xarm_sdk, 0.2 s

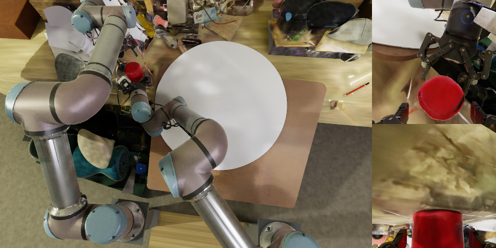R 660 397 37, 82 38 -43, -43 90 0, 88. L 702 420 109, -29 -29 -91, -71 71 0, 88. Camera 82 0 982, 35 11 -93, 13 -99 -7
right.set_servo_cartesian([659.9, 397.1, 37.1, -179.7, 64.5, -154.5])
right.set_gripper_position(850)
left.set_servo_cartesian([701.6, 420.1, 109.2, -179.9, -24.0, -135.1])
left.set_gripper_position(850)

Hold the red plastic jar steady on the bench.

right.set_servo_cartesian([680.7, 407.2, 22.5, -179.8, 64.5, -154.7])
left.set_servo_cartesian([701.4, 420.1, 109.3, -179.9, -24.0, -135.1])
